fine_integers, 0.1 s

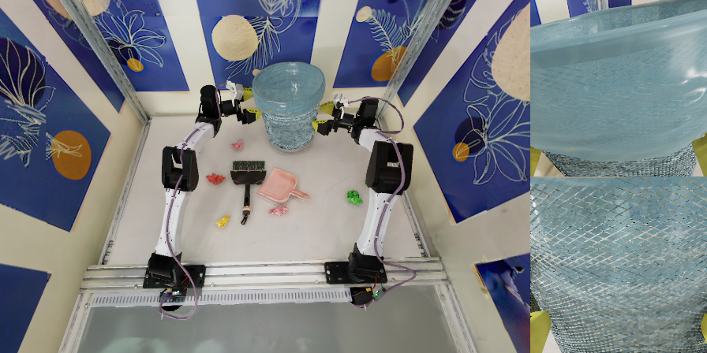R 563 -224 181, 41 91 -10, 90 -42 -9, 96. L 598 17 220, 19 -98 1, -98 -19 -3, 97. Camera -108 -5 846, 51 0 -86, -2 -100 -1
56269,-22367,18142,-16259,-9441,-13903,9647,59828,1661,22019,13253,-11273,13767,9700

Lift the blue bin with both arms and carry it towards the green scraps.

56536,-23648,20849,-16499,-9467,-14579,9678,60450,1942,19448,13783,-10833,13205,9700
